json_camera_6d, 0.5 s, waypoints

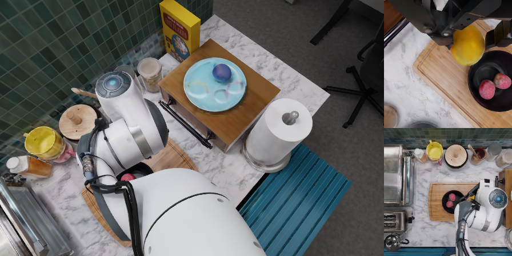R -149 68 772, 0 39 92, -5 92 -39, 56. Camera 943, 0 -35 -93
{"arm": {"position": [-0.149, 0.068, 0.772], "rotation": [0.999, 0.046, -0.019, -0.050, 0.919, -0.392], "gripper": 0.056}}

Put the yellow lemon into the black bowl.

{"arm": {"position": [-0.194, 0.180, 0.781], "rotation": [0.994, -0.103, 0.036, 0.109, 0.929, -0.353], "gripper": 0.016}}
